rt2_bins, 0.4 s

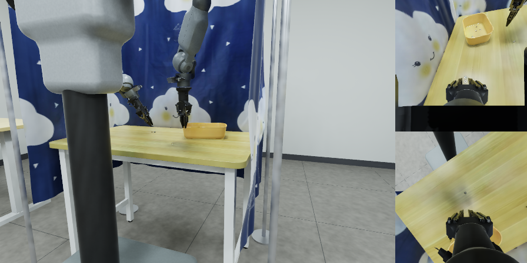R 453 -137 82, 2 0 -100, 50 87 1, 20. L 622 158 52, 24 -46 -85, -97 -19 -18, 26. Camera -587 -595 265, 92 34 -18, 35 -94 -1

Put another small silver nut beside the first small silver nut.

0 154 110 135 126 124 184 194 126 124 140 128 128 128 179
